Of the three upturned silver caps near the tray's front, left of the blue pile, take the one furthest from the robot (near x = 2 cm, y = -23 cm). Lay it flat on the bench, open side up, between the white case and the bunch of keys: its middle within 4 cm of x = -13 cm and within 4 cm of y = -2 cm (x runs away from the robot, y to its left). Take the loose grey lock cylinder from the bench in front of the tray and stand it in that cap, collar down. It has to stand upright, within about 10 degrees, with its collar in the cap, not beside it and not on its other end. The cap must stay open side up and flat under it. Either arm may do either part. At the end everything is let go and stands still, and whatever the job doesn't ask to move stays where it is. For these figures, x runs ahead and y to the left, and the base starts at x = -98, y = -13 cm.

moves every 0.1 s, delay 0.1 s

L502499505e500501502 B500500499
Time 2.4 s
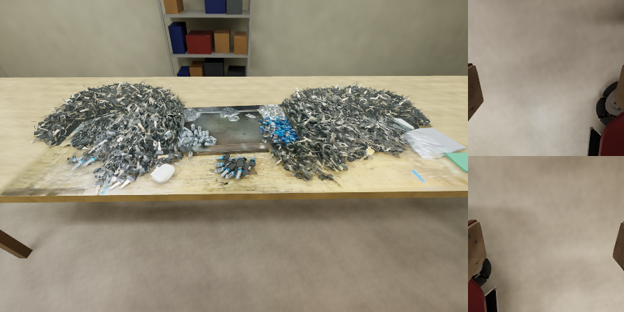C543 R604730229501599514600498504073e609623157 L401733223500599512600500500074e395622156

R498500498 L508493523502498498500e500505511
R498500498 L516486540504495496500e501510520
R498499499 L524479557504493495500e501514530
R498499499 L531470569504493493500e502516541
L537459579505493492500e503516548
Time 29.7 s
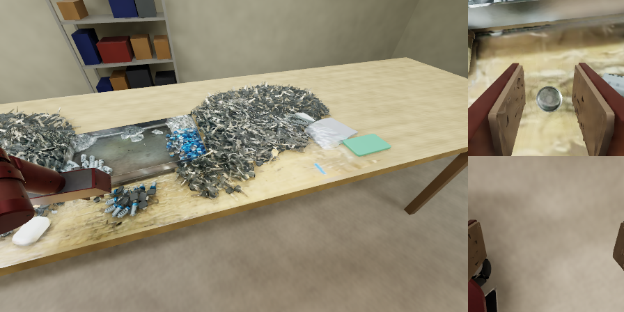C542 R604724228501599514600498505073e608616156 L408608331488587548597500525025e368580258

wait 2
L500501500
L500502500
L500502500
L500502501
L500503501
L500503500
L500503500
L500502501
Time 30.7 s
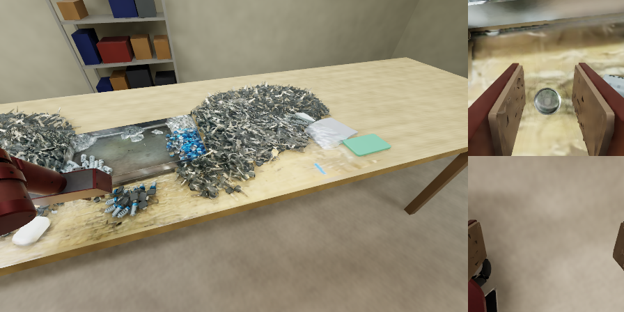C542 R604724228501599514600498505073e608616156 L408609332488587549597500525025e368581258

L500502500
hold
hold
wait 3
L500500500499500500494
L500500500499500500494
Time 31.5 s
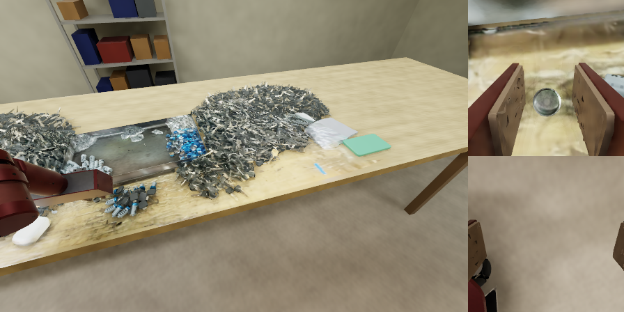C542 R604724228501599514600498505073e608616156 L408610332488587548597500525021e368581258

L500500501500500500489
L500500500500500500489
L500500500500500500492
L500500500500500500495
L500500500500500500495
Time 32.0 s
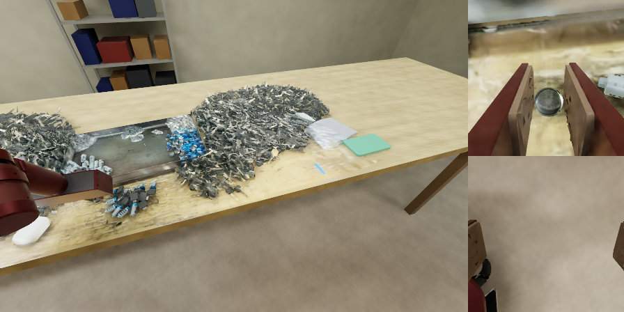C542 R604724228501599514600498505073e608616156 L408610332488587548597500525015e368581258

L500495499500500500504
L500490497
L499492494
L498496491
L498498490
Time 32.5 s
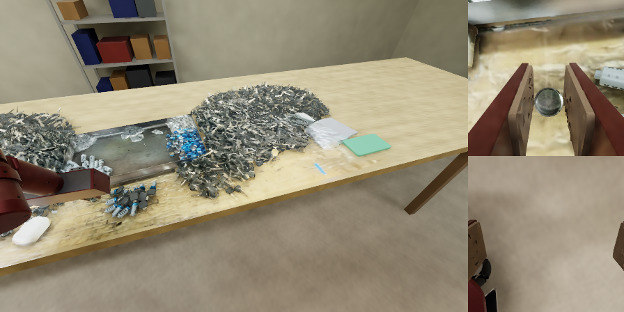C542 R604724228501599514600498505073e608616156 L408607329488587548597500524015e368580258

L498498491
L498498492
L499499495
L499501496
L499502495
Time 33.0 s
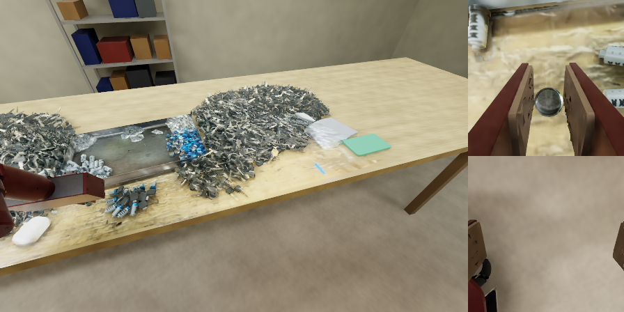C542 R604724228501599514600498505073e608616156 L407606326488587548597500524015e366581257

L499502494
L499502494
L498502495
L499501496
L499501497
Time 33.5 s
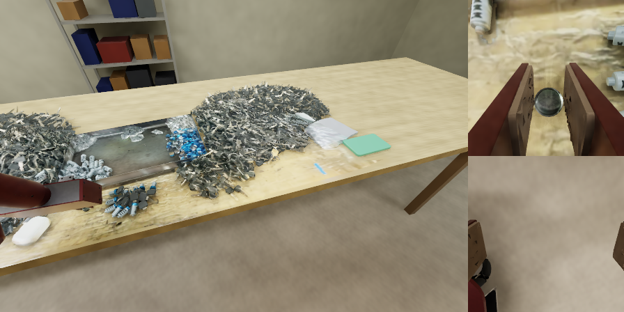C542 R604724228501599514600498505073e608616156 L407607323488587548597500524015e365582255

L499501497
L499501497
L499501497
L500501497
L500501498
